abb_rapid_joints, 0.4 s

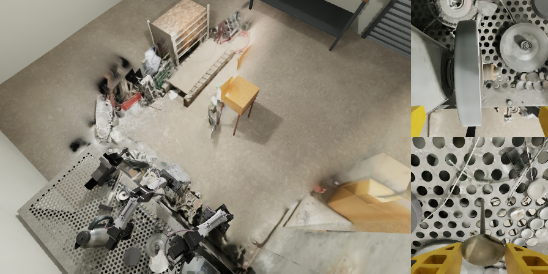R joints 8 125 118 -85 0 68, 411 -173 128, -4 0 -100, -87 -49 3, 33. L joints -17 77 98 -84 -6 -13, 273 170 312, 47 -2 -88, -3 -100 0, 94. Camera 78 199 1639, -31 -25 -92, -63 78 0
T_ROB_R: MoveAbsJ [7.5,125.2,117.9,-84.9,0.1,68.3], vmax, fine, tool0;
T_ROB_R: g_MoveTo 33.4;
T_ROB_L: MoveAbsJ [-16.7,76.8,97.5,-83.5,-6.4,-12.6], vmax, fine, tool0;
T_ROB_L: g_MoveTo 94.0;

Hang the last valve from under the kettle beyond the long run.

T_ROB_R: MoveAbsJ [13.3,113.6,104.2,-80.6,0.6,73.7], vmax, fine, tool0;
T_ROB_R: g_MoveTo 0.0;
